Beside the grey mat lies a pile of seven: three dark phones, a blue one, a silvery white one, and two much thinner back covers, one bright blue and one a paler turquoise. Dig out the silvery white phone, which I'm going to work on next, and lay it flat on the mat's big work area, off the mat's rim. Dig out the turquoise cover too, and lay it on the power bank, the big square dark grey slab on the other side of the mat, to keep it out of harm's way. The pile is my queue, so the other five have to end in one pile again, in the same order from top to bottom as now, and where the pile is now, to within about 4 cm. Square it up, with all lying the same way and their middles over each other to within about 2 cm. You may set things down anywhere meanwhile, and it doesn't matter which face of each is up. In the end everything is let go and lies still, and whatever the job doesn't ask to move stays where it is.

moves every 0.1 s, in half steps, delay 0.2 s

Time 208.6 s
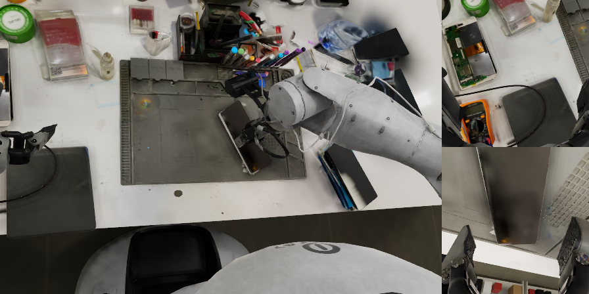C570 R580703308500600499588500548091e646619272 L462662298517561577598500478120e475646178

R583462488e569450468
R573480490e556456468
R573490490
R572494488
R572496486
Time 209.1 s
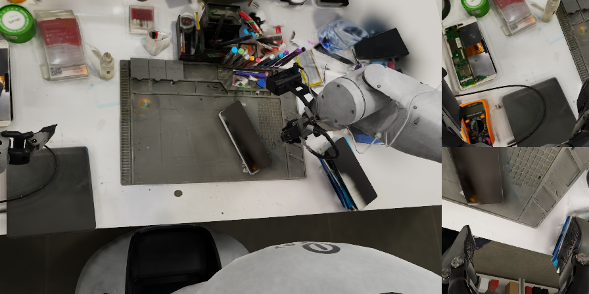C570 R598691305500600500588500548091e662608265 L462662298517561577598500478120e475646178

R570498486
R570498486
R572498486
R572498486
R568500487
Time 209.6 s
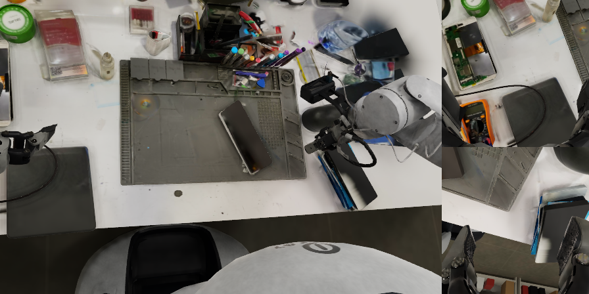C570 R616690302500600500588500548091e673604254 L462662298517561577598500478120e475646178

R560500488
R549500488
R537500490
R529500491
R523502493
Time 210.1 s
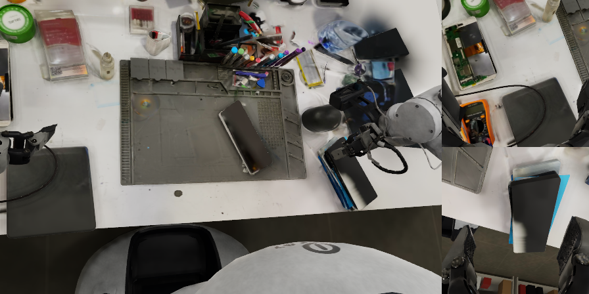C570 R631689300500600500588500548091e679600244 L462662298517561577598500478120e475646178

R519502495
R515502494
R513502495
R511502496
R511502496
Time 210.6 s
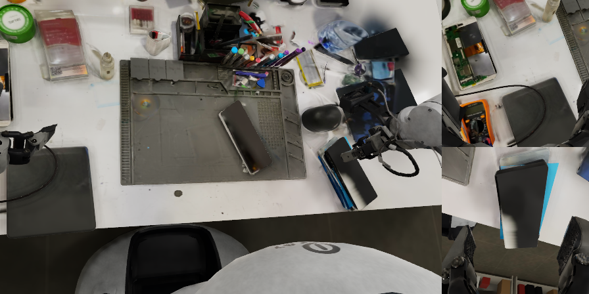C570 R637689299500600500588500548091e680598240 L462662298517561577598500478120e475646178

R511502496
R511502496
R507502497
R502504499
hold
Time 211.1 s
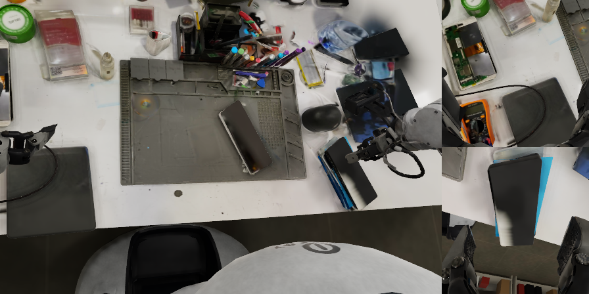C570 R640689298500600500588500548091e681598238 L462662298517561577598500478120e475646178

hold
R497502499
R497502499
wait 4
R507522478
R512540459
R516532464
R512528476499498498500
